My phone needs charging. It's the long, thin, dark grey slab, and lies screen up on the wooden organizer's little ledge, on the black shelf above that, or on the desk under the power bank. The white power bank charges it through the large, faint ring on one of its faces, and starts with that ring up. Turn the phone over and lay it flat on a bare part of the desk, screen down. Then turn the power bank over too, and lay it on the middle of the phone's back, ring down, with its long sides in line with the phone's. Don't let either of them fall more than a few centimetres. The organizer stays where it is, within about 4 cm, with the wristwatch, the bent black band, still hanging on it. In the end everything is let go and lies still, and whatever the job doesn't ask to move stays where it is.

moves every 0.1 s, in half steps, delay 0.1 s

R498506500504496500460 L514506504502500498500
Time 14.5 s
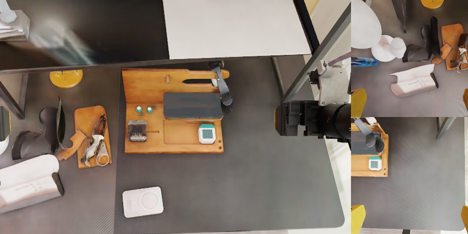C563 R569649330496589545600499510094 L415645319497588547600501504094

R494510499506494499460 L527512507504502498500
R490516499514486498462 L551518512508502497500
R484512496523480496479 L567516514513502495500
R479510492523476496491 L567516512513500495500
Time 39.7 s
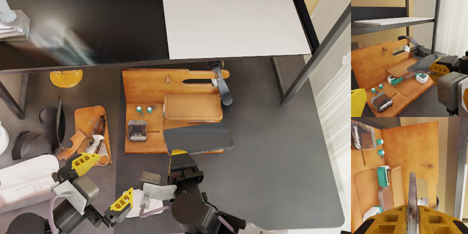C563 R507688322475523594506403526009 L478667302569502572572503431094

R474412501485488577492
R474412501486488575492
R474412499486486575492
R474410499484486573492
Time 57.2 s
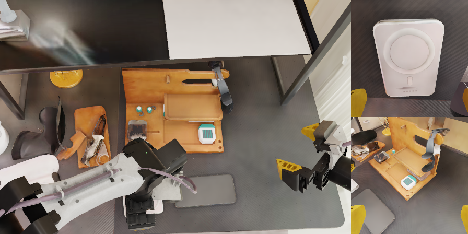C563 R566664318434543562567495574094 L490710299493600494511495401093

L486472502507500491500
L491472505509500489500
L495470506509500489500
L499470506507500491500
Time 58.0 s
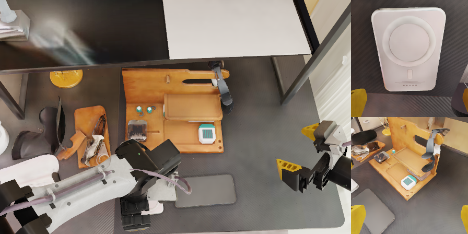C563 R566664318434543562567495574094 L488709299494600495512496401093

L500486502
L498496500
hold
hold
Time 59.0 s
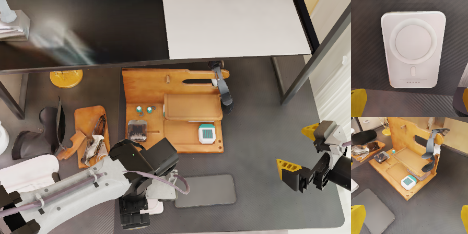C563 R566664318434543562567495574094 L488708300498600499511499401093

L502548500
L498540498493502505500
L496536496493502505500
L498534498
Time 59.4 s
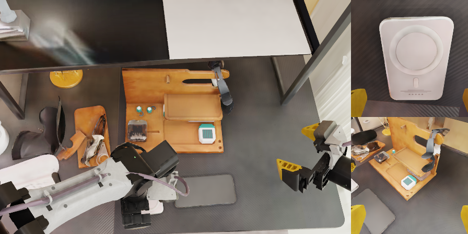C563 R566664318434543562567495574094 L489712300499600499510499401093

L498536496
L498536496496500504500
L498534496496500504500
L498532496494500503500
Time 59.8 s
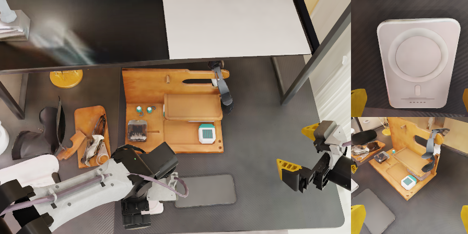C563 R566664318434543562567495574094 L489715301500600500510500400093

L497534494493500505500
L497528494493500505500
L497524494494500503500
L499520494
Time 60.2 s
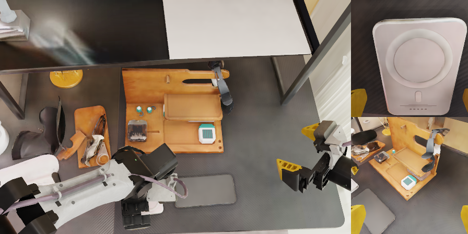C563 R566664318434543562567495574094 L489717301499600499510500400093

L499518494496500504500
L501516494496500504500
L500516496
L502514496
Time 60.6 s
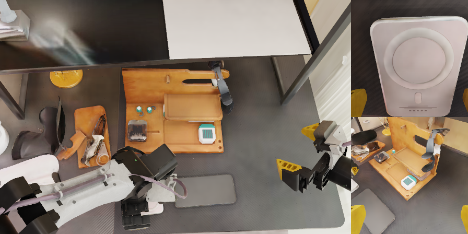C563 R566664318434543562567495574094 L488718301498600499510499401093

L502508496
L504502498
L504500498
L504500498
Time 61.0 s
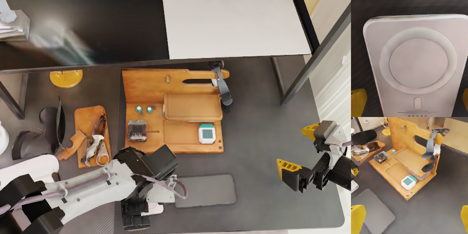C563 R566664318434543562567495574094 L488719300497600498510498401093

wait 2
L502498500498500498460
L502498500498500498460
L502498500500500500479
L502498500500500500486
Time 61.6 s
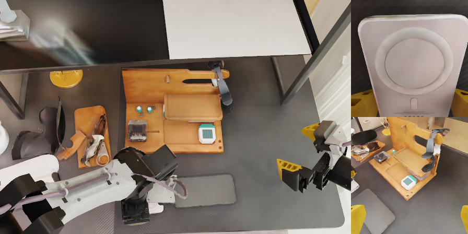C563 R566664318434543562567495574094 L488719300497600497510498401065

L502498500500500500486
L502498502500500500486
L504494502502500498490
L504488502
L507476507507500493490
L511462511510500487490
L513448513512500479490
L514434516513502471490
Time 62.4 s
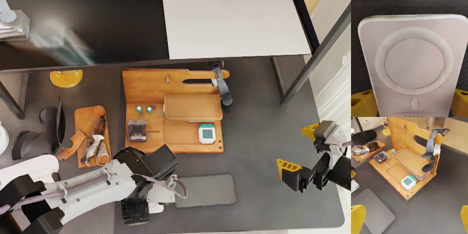C563 R566664318434543562567495574094 L489718300499600498510498401066

R488500501502496502500 L510434515512502461490
R476500499502492504500 L501442512507504456490
R448498496505482509500 L495448506503506454490
R424494496507476513500 L498452502503508454490
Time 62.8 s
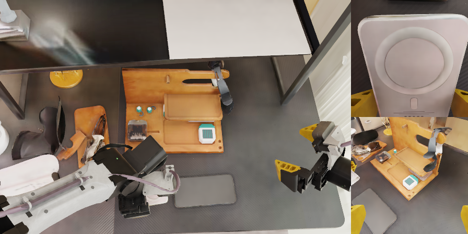C563 R564665317432542560565497576094 L490709304519598505511503401066

R426490496509478513500 L502458496502508462490
R424484496510478515500 L503460494500510464490
R416484495510476517500 L504462496500508464490
R408486492508474519500 L502460498502508462490
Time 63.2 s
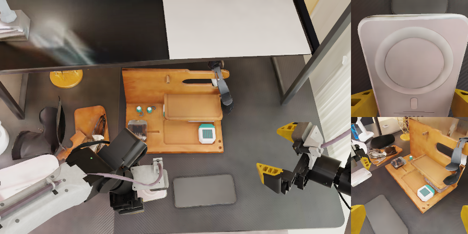C563 R553666316422537551554497584094 L490704305537593505511501401066

R405484489504474523500 L504456496502508460490
R405482487497474526500 L502454496502510460490
R405484483491474527500 L504454496502510460490
R405486481487474527500 L505454494504510460490
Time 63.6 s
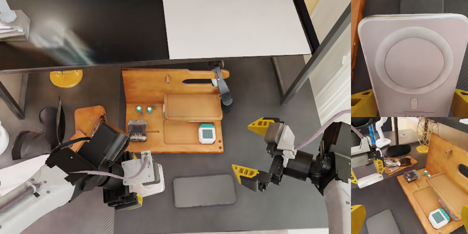C563 R539666316413528541539490591094 L489700307553584506510500401066

R406488477485474526500 L505454492505510458490
R408490476479472526500 L505454492505510458490
R410494476475472525500 L505452492503510458490
R410498478475472523500 L505452491503510458490
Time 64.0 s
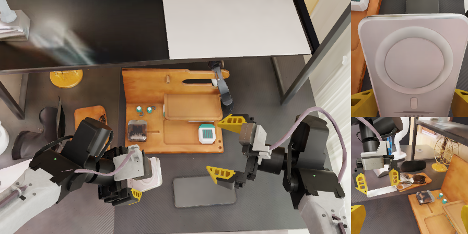C563 R524664314405517527525485596094 L489695309568573507510500400066

R412504480472472519500 L505452491503510458490
R413510482466472516500 L503448490503510456490
R415510488472474513500 L503448490503510456490
R426510492475480509500 L501450488500510460490
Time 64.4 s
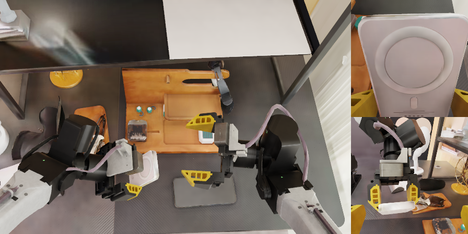C563 R510663311401506508507486599094 L489690311581558508508502400066

R442510496477486506500 L502446486499510456490
R452506499483490506500 L501442488500510450490
R470502503489496505500 L500440486496510447490
R483502504488500501500 L496446479489512453490
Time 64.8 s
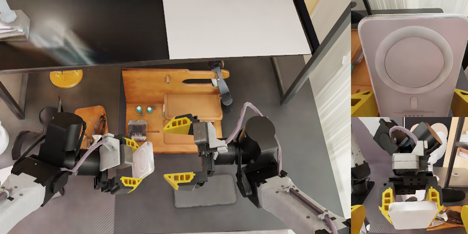C563 R501663308400502496496491600094 L490684314592537509507507401066

R493498507492504499500 L497460475484512462490
R493496505 L494474477481512468490
R493494505 L494484481479510473490
R493494505 L494490483476508479490
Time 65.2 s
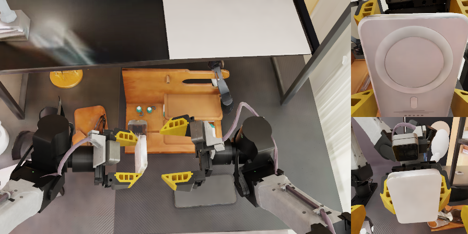C563 R500664308400502495495496600094 L490676314599516506505511401066

R495494506 L494490485478506481490
R497494506 L493496487479504488490
R498494504 L493500491477502489490
R498494502 L492498495481502488490
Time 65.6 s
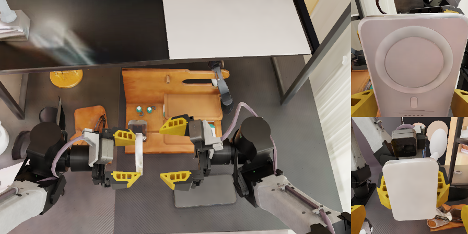C563 R500664309400502497497497600094 L490673314600505503502509400066

R498494502 L492500495483500492490
R500494502 L492510495478500498490
R500494500 L494506495486500500490
R500494500 L494504497492498501490
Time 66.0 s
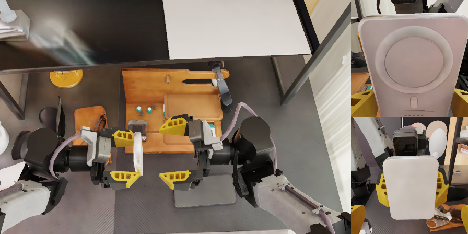C563 R499664309400502497497497600094 L490673313600501501501504400066

R500494500 L494502499
R500494500 L494498499
R500496500 L494498499
L496496498
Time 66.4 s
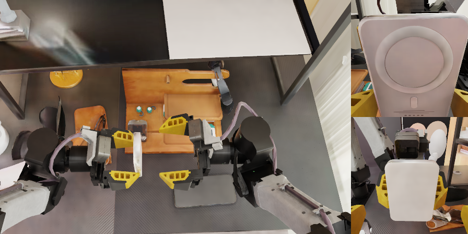C563 R499664309400502497497496600094 L489674313600501501501500400066

L498494498
L500494500
L500498500
hold
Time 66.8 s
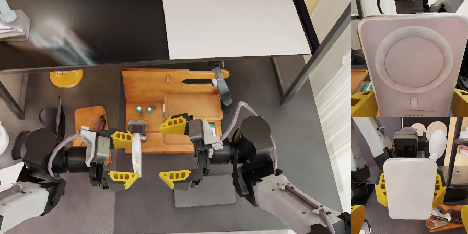C563 R499664309400502497497496600094 L489673313600501502502501400066

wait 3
R488494501
R475492503498500500500
R461492504
R459498509494504499500
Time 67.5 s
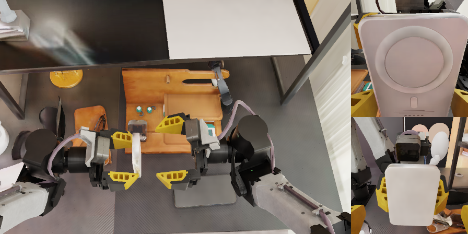C563 R497662308400501495495494600094 L489673313600501502502501400066

R462506512492504499500
R468512517490506497500
R480514516492506497500
R483512512494506497500
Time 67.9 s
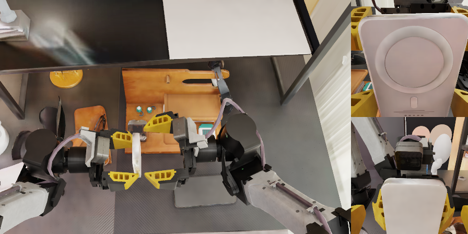C563 R491660308400501494494495600094 L489673313600501502502501400066

R483518510494506497500
R479518508492504497500
R479518508492504497500
R483516508494504497500
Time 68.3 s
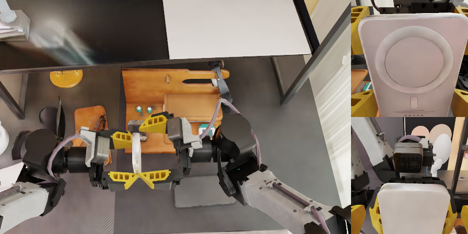C563 R489660308400501495495495600094 L489673313600501502502501400066

R487516507496504498500
R489518505496504498500
R493518505496504498500
R495518508496504498500
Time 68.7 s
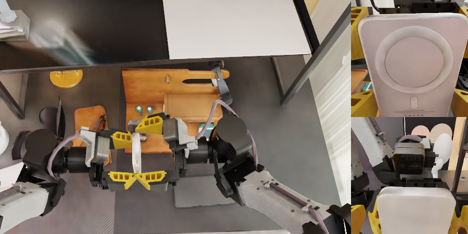C563 R487660307400501495495496600094 L489673313600501502502501400066

R497518508496504498500
R497518506
R497518506
R497518506
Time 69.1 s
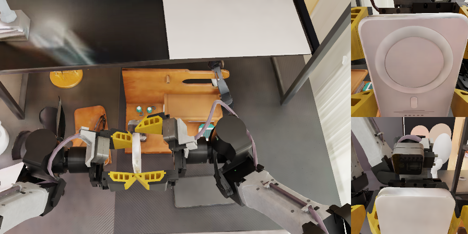C563 R487661308400501496496496600094 L489673313600501502502501400066

R498516504
R500512502
R500508500
R500508498
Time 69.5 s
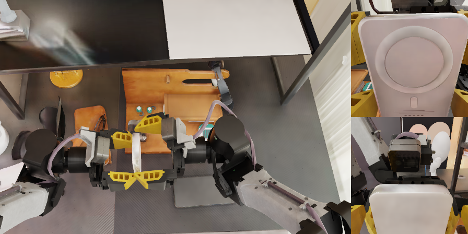C563 R487662309400502497497496600094 L489673313600501502502501400066

R500508498
R500506498
R502506498
R502506498
R500504498
hold
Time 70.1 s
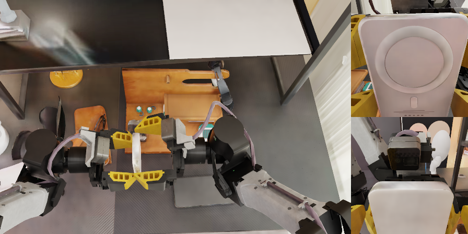C563 R487662309400502497497497600094 L489673313600501502502501400066

hold
hold
R500500500500500500460
R500500500500500500460
R500500500500500500479
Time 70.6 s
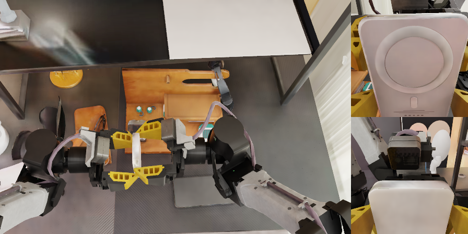C563 R487663308400502497497497600069 L489673313600501502502501400066

R500500500500500500486
R500500500500500500486
R500500502500500500486
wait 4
L500500500500500500529
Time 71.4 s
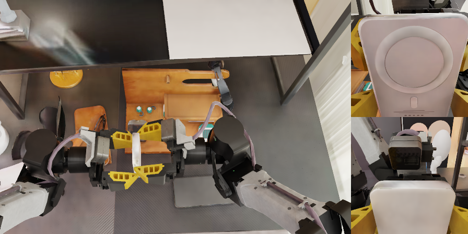C563 R487663308400502497497497600066 L489673313600501502502501400066

L500500502500500500529
L500500502500500500518
R502492498
R502492498
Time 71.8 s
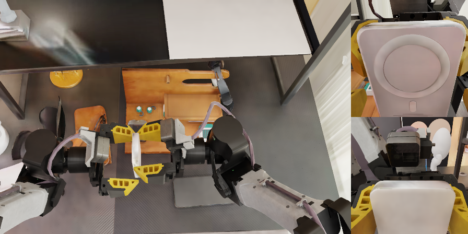C563 R486664309400503497497498600066 L489673313600501502502501400093

R502492498
R506492499 L488502501
R508492499 L474502501
R525498497502500496490 L448502500
R539502496503498492490 L430502492
R551510494508498481490 L437502485
R552516488513494471490 L452504479498510500500
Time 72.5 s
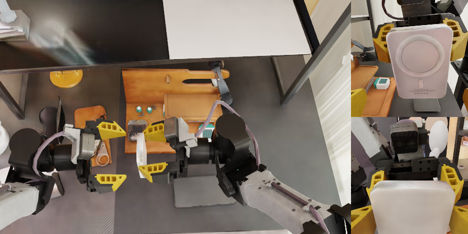C563 R490667309400509499499506600066 L480673315600501507507503400093

R544504489528488469490 L472506479496510500500
R534484500545484473490 L486510484490508501500
R530486505551484472490 L495518489486506502500
R531498512550486467490 L497514492488504501500
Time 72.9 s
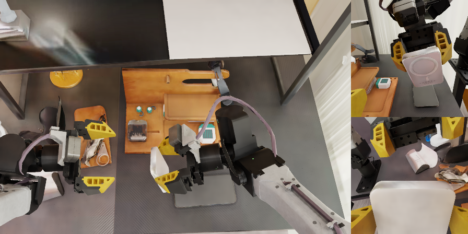C563 R498676305406535493499516599066 L476672314600500504504505400093

R530506515544486465490 L497508494
R532514518538488462490 L497506494
R532522520531488459490 L496512498490502501500
R534530518525490457490 L498508498494502501500
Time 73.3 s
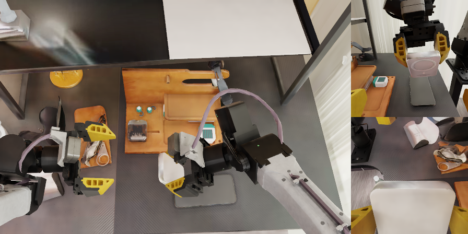C563 R504681304418556492495506600066 L476672313600500503503503400093

R532532518521492454490 L500504500
R535532514519492454490
R533534512515492453490 L500496500506500501500
R533534510514492451490
